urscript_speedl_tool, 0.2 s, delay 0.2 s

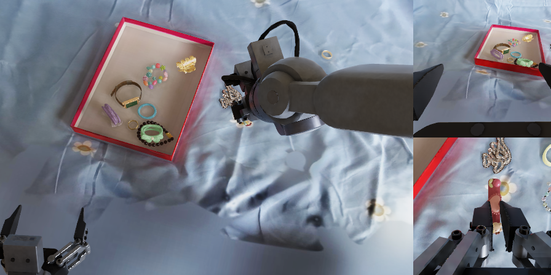R 72 904 519, -16 90 40, 95 3 32, 12. L -243 806 291, 4 26 96, 100 1 -5, 98. Camera 997, 0 89 46, 100 0 0

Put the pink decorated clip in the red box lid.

speedl(in_tool([0.089, -0.110, 0.058, 0.02, 0.17, -0.12]), a=5) # right
rq_move(255) # right
speedl(in_tool([0.000, 0.000, 0.000, 0.00, 0.00, 0.00]), a=5) # left
rq_move(0) # left
